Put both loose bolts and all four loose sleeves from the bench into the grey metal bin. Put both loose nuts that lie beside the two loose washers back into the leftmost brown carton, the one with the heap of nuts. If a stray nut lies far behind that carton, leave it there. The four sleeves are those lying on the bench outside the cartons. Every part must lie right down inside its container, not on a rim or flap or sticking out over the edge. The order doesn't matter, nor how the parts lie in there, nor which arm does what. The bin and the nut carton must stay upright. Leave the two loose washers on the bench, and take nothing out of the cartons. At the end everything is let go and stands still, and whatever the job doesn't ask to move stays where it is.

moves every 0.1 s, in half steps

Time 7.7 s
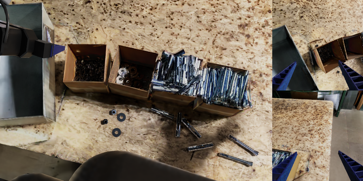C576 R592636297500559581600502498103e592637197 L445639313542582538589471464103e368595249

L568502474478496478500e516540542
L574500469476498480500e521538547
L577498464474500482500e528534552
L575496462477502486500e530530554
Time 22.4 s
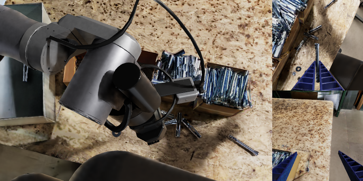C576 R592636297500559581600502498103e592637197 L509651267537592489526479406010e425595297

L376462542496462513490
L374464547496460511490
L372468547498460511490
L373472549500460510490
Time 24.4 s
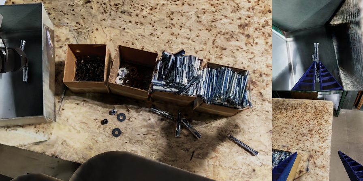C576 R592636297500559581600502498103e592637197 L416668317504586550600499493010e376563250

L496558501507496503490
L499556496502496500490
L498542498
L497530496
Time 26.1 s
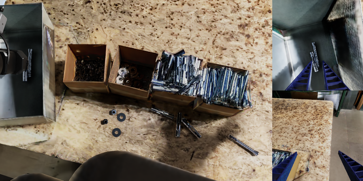C576 R592636297500559581600502498103e592637197 L418665314507589544599500485024e376561249

L524436498490520502495
L528438495490522502500
L531446492492524501500
L531454492492522503500
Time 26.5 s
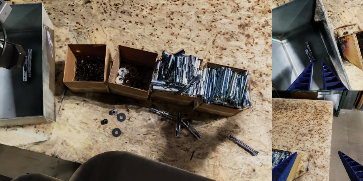C576 R592636297500559581600502498103e592637197 L423654312512593535595500469022e377557247

L557454478491536506500
L583450467491550506500
L593462463493554507500
L597474462497552507500
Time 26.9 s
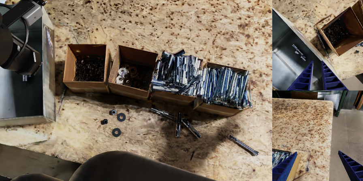C576 R592636297500559581600502498103e592637197 L439647304516596523579502439022e377566256

L602486457499554506500
L602494457501554506500
L614504453503560506500
L623510450503564508500e608584619
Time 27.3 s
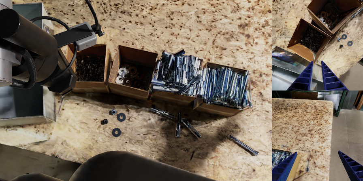C576 R592636297500559581600502498103e592637197 L461647295519597516547505412022e388587278

L628520445503568508500
L629526447505568507500
L627532447509566506500
L627536447511566506500e642500542
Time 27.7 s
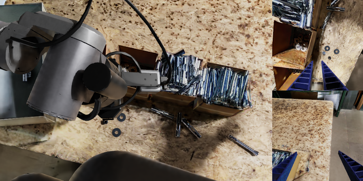C576 R592636297500559581600502498103e592637197 L489653284521597511499511401022e417598295

L625542447512564508500e642486523
L622544454516562507500
L619548450518562507500
L621550450520560509500
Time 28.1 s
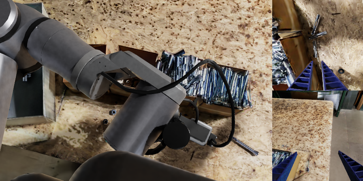C576 R592636297500559581600502498103e592637197 L515663273521597512453521414022e447598296

L610554456522552510500e632494464
L601558464522546508500e616492455
L564548483515528505500
L530538497507512503500
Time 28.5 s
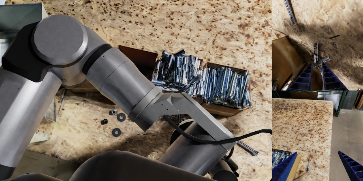C576 R592636297500559581600502498103e592637197 L532674267521596518431528433022e467599289

L513520504504504501500
L502506500
hold
hold
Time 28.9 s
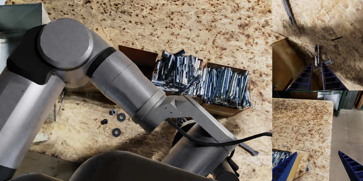C576 R592636297500559581600502498103e592637197 L533676267521596519430528434022e468600288

hold
L506512499
L514526498500502502500
L514534500
L511534504
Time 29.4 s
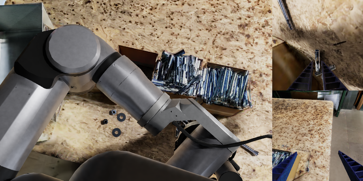C576 R592636297500559581600502498103e592637197 L536680267520596519429528435022e470602287

L507528503
L504520501
L502510500
L500504500
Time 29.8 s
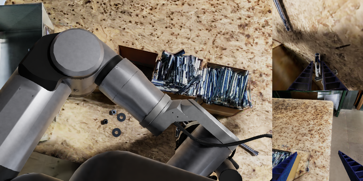C576 R592636297500559581600502498103e592637197 L536683268520596519429528435022e471603286

L500504500
L500504500
L500504500
L500504500
L500504500
L500504500
L500504500500500500478
L500502500500500500478
L500502498498500500488
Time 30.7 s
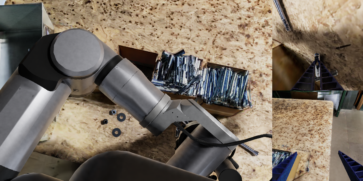C576 R592636297500559581600502498103e592637197 L536683268520596519429528435012e471604286

L500504498498500500489
L500504498500500500489
hold
hold
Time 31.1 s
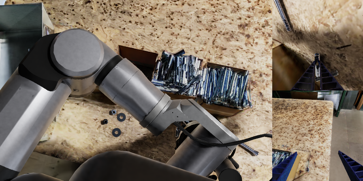C576 R592636297500559581600502498103e592637197 L537683268521596519429528435012e470603286

L497502496
L497502496
L499502496
L500502498
hold
L489482496496498501490
L479460494494494501490
L447432509489474498490
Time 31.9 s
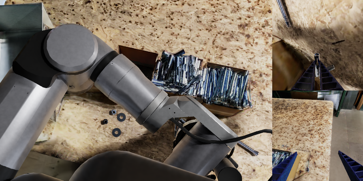C576 R592636297500559581600502498103e592637197 L532678267519597517433525430012e466601288

L418418517481456495490
L397424524477446496490
L385432525477440496490
L379442528479436498490e371462527
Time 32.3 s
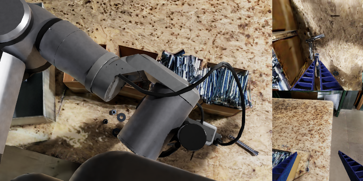C576 R592636297500559581600502498103e592637197 L509663272515599508471512405012e445596296

L377446528480436500490e364456512
L375450530484434501490
L373456529486430502490
L368462525488430502490
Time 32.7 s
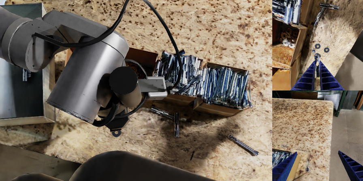C576 R592636297500559581600502498103e592637197 L482654278511599502522499402012e416587294

L369466527491428504490
L366474526492426503490
L366480526494424503490
L364494524495422505490
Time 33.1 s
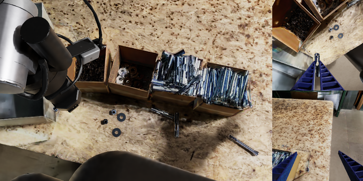C576 R592636297500559581600502498103e592637197 L453649284507600501571496430012e388578277

L364506524495420505490
L368532521495420505490
L372552521495420507490
L389582514495430507490
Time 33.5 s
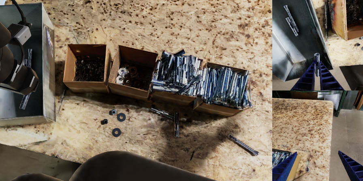C576 R592636297500559581600502498103e592637197 L427657289503600502598497480012e375568256

L404602511497438505490
L437600499494460503490
L461588499496476503490
L487560498498488500490
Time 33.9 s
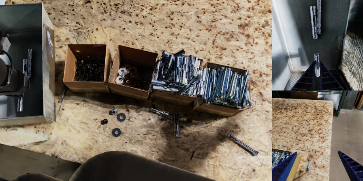C576 R592636297500559581600502498103e592637197 L416676290501600501600499507012e374570255

L493536497
L500516502
L500504500
hold
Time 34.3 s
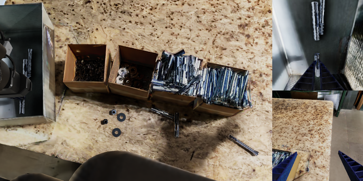C576 R592636297500559581600502498103e592637197 L415679290501600500600499508012e374572257

hold
L500500502500500500519
L500498502500500500519
L502474500500504500514
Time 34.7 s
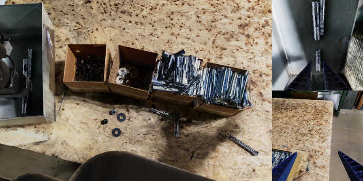C576 R592636297500559581600502498103e592637197 L415679290500600500600500508028e374572257

L506450499500508500500
L528416495499536496500
L546394486499560494500
L567406488501574494500
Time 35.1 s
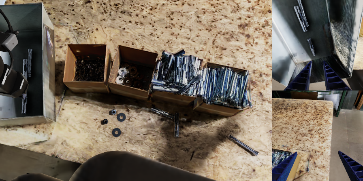C576 R592636297500559581600502498103e592637197 L420664287502600497599497484029e374567253

L578426484501584492500
L592448482501586492500
L595462483503586491500
L600478480505588491500
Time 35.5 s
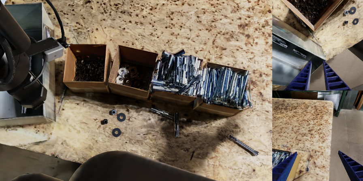C576 R592636297500559581600502498103e592637197 L440652283505600494563492423029e380574266

L602488482506586491500
L606498481506588491500
L607504483509586492500e594560595
L608510481509586494500e609556586
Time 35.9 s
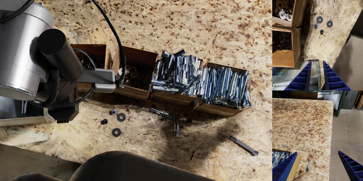C576 R592636297500559581600502498103e592637197 L462652279507600495503495400029e396584285

L612514480511586492500
L610520480513584494500
L610524478513584496500
L610528478514584498500
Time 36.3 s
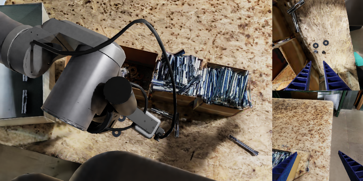C576 R592636297500559581600502498103e592637197 L486657274510599499442505419029e422592296

L612530478516582499500e624502512
L612534478518582501500e624492500
L610536480521582502500
L604540478523576504500
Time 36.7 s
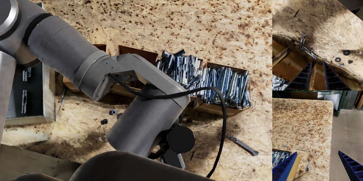C576 R592636297500559581600502498103e592637197 L510665269511599507405513470029e447594296

L600542478523570504500
L567538488515546503500
L534534498509520503500
L514518501504508501500
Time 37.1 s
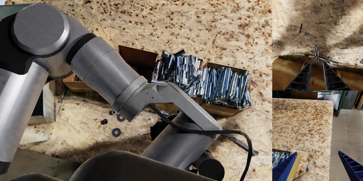C576 R592636297500559581600502498103e592637197 L522672267512598513401512500029e461596292

L504504499
hold
hold
L505514515
L507528529502502498500
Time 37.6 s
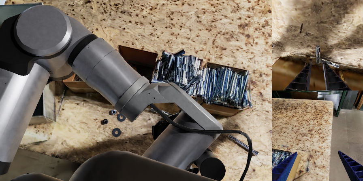C576 R592636297500559581600502498103e592637197 L523674269513598513401513502029e461597292

L505544530
L506550523
L502540514
L501526504e506494499
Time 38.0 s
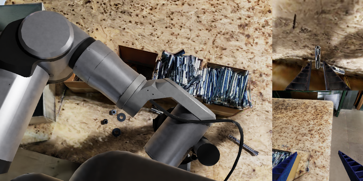C576 R592636297500559581600502498103e592637197 L524682273513598514401513502029e460601292

L502512500500502500470e510484498
L500504502502502502470
L500502500500500502484
L500502500500500500489
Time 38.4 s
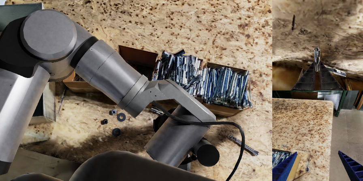C576 R592636297500559581600502498103e592637197 L525683273513598514401513502011e461599292

L498502500500500500489
L498502500500500500489
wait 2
L492480499498494500490
L486458500498490500490
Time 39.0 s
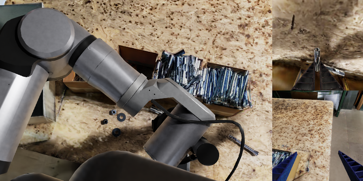C576 R592636297500559581600502498103e592637197 L523681273512598513401512499011e458598293

L459428507493468497490
L427412511489446494490
L409416514487432494490
L400426512485426495490
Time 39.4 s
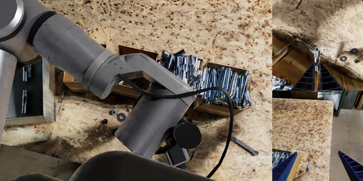C576 R592636297500559581600502498103e592637197 L507665275510599509412513455011e444590296

L397438514485424497490
L395446513487424496490
L395454513487422498490
L395460513488422500490
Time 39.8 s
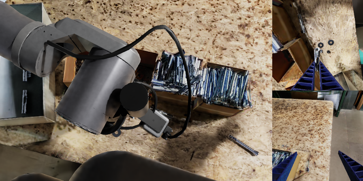C576 R592636297500559581600502498103e592637197 L484654278507600504453507412011e421583295

L395466513490422500490
L393472513490422500490
L395480513490422502490
L395484513491422504490
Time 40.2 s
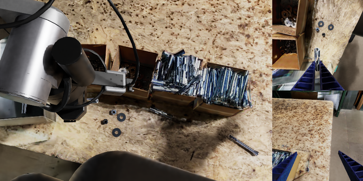C576 R592636297500559581600502498103e592637197 L461649281505600500512499401011e397577284

L394492511491420504490
L395498513491420504490
L394510511489420506490
L397520512489418506490
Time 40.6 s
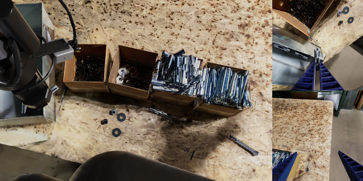C576 R592636297500559581600502498103e592637197 L439649284503600495566494425011e380572266

L400538510489418508490
L402552509490418510490
L409578504490424512490
L417598503490428512490
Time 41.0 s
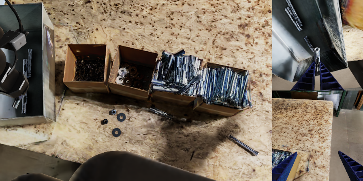C576 R592636297500559581600502498103e592637197 L420663286501599490597497475011e375570256

L444596496490450510490
L465586498493470507490
L489558498496488503490
L493534497
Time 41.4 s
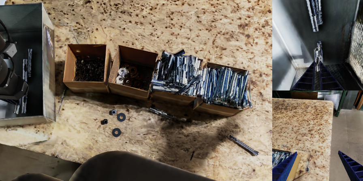C576 R592636297500559581600502498103e592637197 L413678285499599486600500494011e375574259

L500514500
L500504500
hold
hold
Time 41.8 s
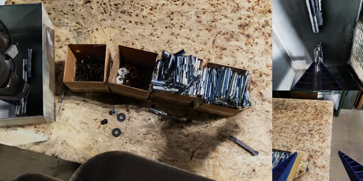C576 R592636297500559581600502498103e592637197 L413679285499599486600500494011e375574260

L500500502500500500519
L500500502500500500519
L504478499500502498514
L506456499500504498500
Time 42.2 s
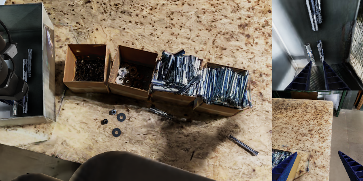C576 R592636297500559581600502498103e592637197 L414676285499599485600500494029e375573259

L528422497503524495500
L549398491505542491500
L582404492506560487492
L604420492508572486492
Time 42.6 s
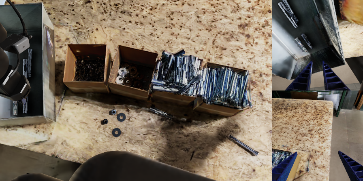C576 R592636297500559581600502498103e592637197 L426658283501599487592494460024e377571260

L626448490510578488500
L634468490512578488500
L636490490514574489500
L635504492519570491500
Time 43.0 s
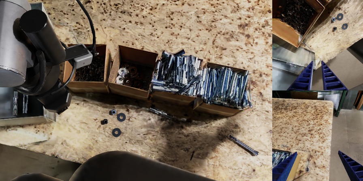C576 R592636297500559581600502498103e592637197 L454653281504600495557493418022e391577279

L634516486519570493500e621556600
L632524487521568494500e635556586
L631534483524564496500
L627536485528562499500
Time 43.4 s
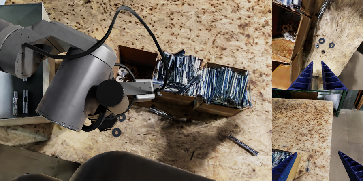C576 R592636297500559581600502498103e592637197 L482659279509599510511509401022e419587295

L625542486531560501500
L623546486533558502500
L610550489532552507500
L596554493532544509500e629504473
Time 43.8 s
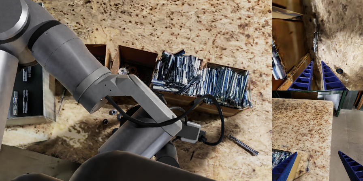C576 R592636297500559581600502498103e592637197 L507669276515595528470531410022e449592296

L559546502521524504500e581498477
L528534507511512502500
L510516508504504501500
L504504501
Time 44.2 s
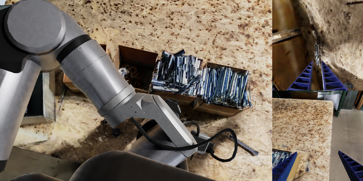C576 R592636297500559581600502498103e592637197 L513675277516593534462537415022e458593293

hold
hold
hold
L509520505
L518542511500500502500
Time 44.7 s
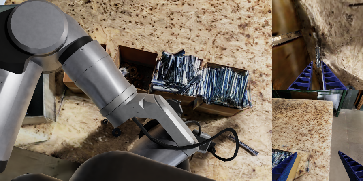C576 R592636297500559581600502498103e592637197 L515676277517593534462538415022e459594293

L510542512
L506530511
L503516506
L500506500
